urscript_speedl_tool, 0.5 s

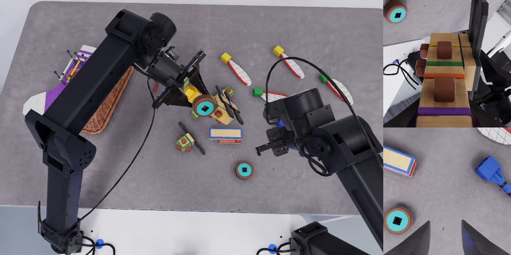R 216 626 249, -2 91 41, 94 -12 32, 26. L 27 579 314, 76 51 -41, 65 -62 44, 31. Camera 824, 0 92 39, 100 0 0

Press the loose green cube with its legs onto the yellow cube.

speedl(in_tool([-0.009, 0.012, 0.052, 0.11, 0.07, 0.12]), a=5) # right
rq_move(176) # right
speedl(in_tool([0.000, 0.000, 0.000, 0.00, 0.00, 0.00]), a=5) # left
rq_move(208) # left
